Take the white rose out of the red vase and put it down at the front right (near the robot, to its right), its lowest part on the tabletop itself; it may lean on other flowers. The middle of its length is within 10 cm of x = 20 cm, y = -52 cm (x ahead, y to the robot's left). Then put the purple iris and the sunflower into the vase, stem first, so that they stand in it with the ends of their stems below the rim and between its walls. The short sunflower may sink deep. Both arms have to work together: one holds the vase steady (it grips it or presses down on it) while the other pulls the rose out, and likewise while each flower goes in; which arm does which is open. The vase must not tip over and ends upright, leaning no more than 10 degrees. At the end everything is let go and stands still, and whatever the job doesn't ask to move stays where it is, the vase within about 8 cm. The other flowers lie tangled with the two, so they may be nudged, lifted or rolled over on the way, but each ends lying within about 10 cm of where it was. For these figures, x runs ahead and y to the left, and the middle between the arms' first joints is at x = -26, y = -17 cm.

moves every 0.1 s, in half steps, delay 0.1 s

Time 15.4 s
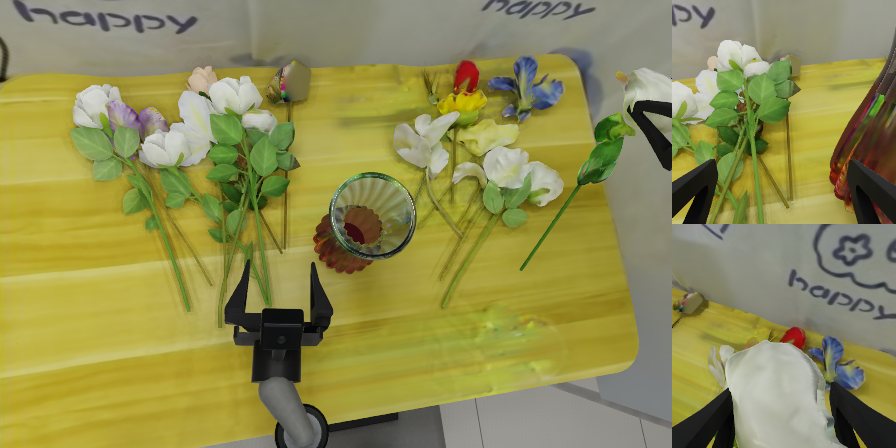C578 R604597305456556570586506550055e642595196 L504639261502528596600503497079e497612131

R551564497487504487500 L446516514484480498500e531520519
R531548496491502493500 L456502514491486498500e536520515
R528548494491502493500 L463502515492486497500
R535552494487502490500 L458512515487484497500
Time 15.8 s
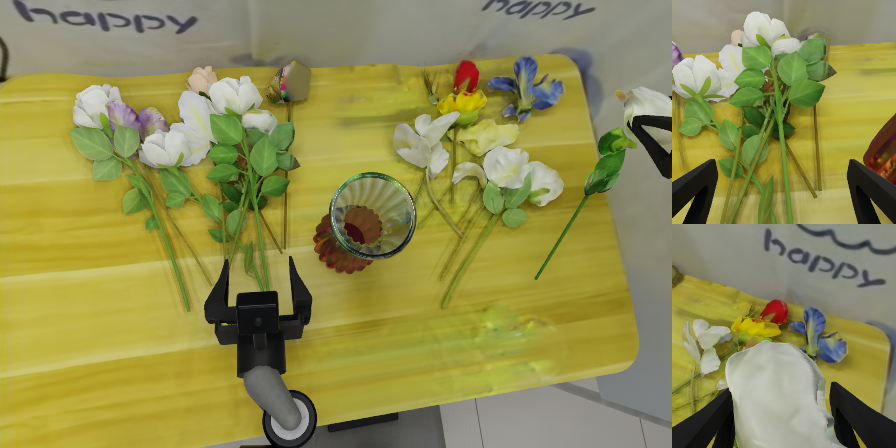C578 R612606305461563567588504547055e645593195 L497643262493538592600502506079e501615134

R547566491484504488500e525480494 L443508521484480498500
R532546495489502491500 L459500516491486498500e532516530
R531540496491502493500 L465500516492486497500e541518532
R538548494487502490500 L463510515488484493500
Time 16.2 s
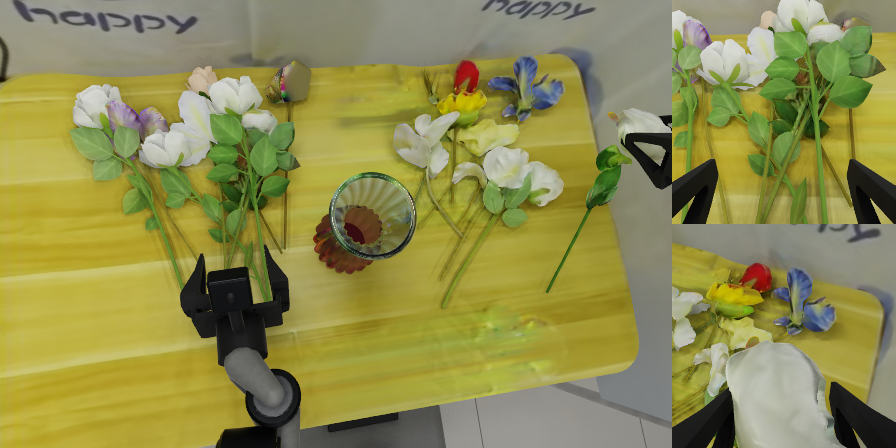C578 R620619303467573560590504544055e648591194 L487646265483548586598502518079e505617141

R548560494484504488500 L454510517485482493500
R532538497492504491500 L465496519492486497500
R528534499491504493500 L469498517489486494500e533508546
R532546497486504489500 L462508513483482492500e540508559
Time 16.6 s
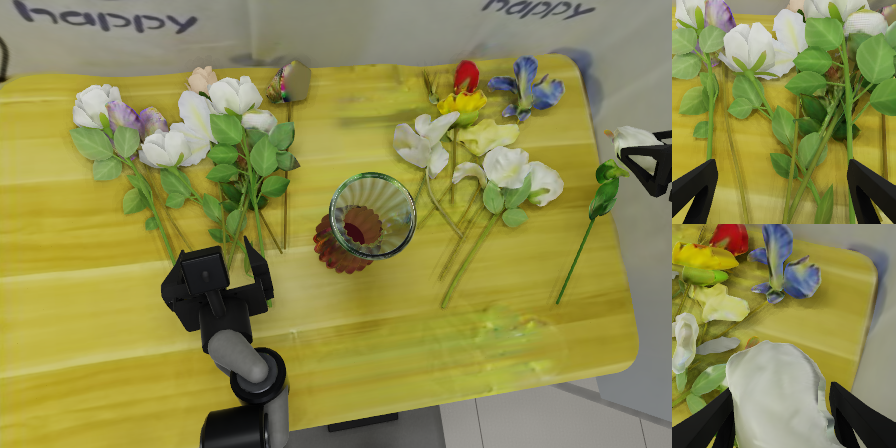C578 R626627302473579555591502542055e649589196 L481647267478555580597501526079e509619148

R541556494483504486500 L461504518485482493500
R527556501485502491500 L463498522482482491500
R514556511486500492500 L455504516476476489500
R500556520488500493500 L458500515474474488500e535484598
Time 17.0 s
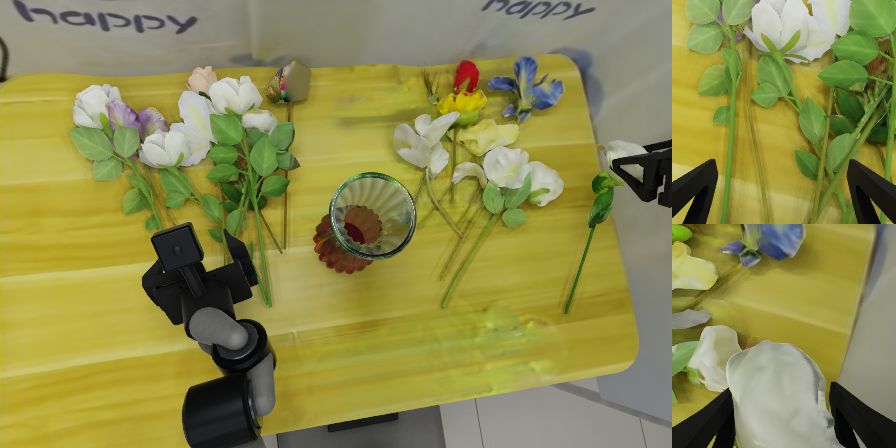C578 R634640302481587545592500539055e647586200 L472650269471569567592500540079e514618160

R483552525491498495500 L475494516475478486500e541478600
R480544525492498497505 L490492513480484487500
R486536522492498497500 L497490510486490489500
R485528519494498498500 L495494504488492493500
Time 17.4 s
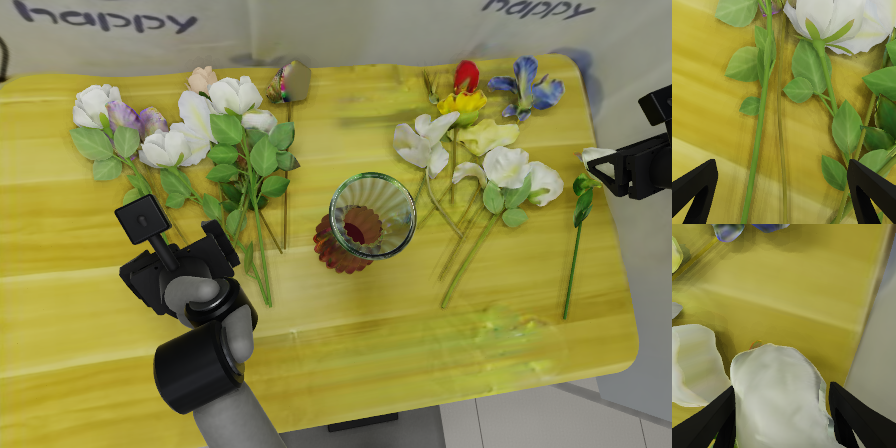C578 R632651305485592537592500538054e641583207 L469650270471581551586499550079e520615175

R488512516 L493496499494492498500e521488529
R487510513498498499500 L496496502497496500500e523492523
R491514511 L502498504498498496500
R491516508498498499500 L499496502
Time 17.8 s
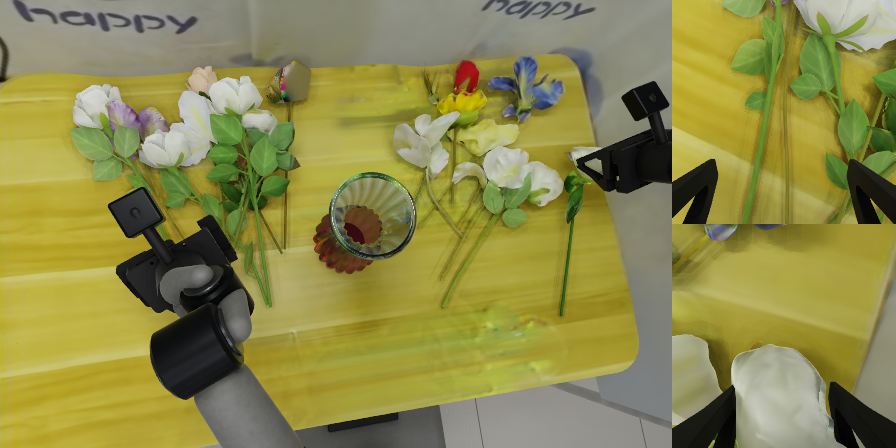C578 R631653307486593535592500538054e637581211 L468651269471583547585500553079e522613179

R489514507497496500500 L496494505498498499500
R492512507
R493508509498498499500 L499496502
R494508508 L497496500497498500500e513494513
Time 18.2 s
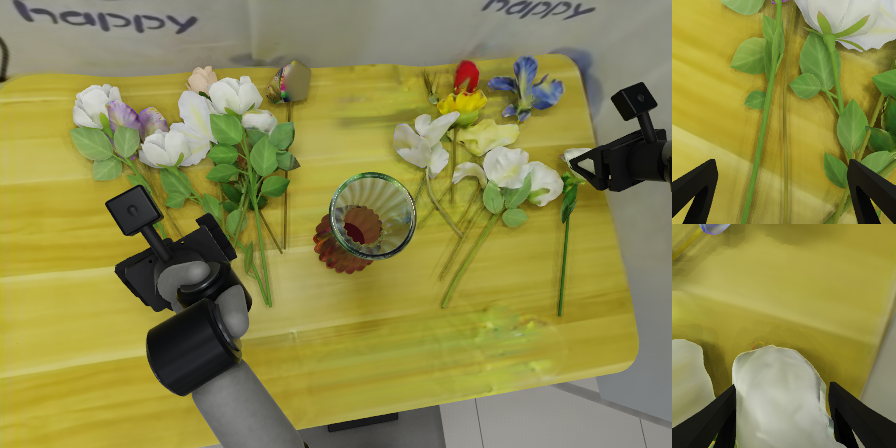C578 R631656308486594532592500539054e634580214 L468650270471584546585500553079e522613181

R491508508 Le515492517
R491508508 L502496507
R495506504 L505500504
R495500504
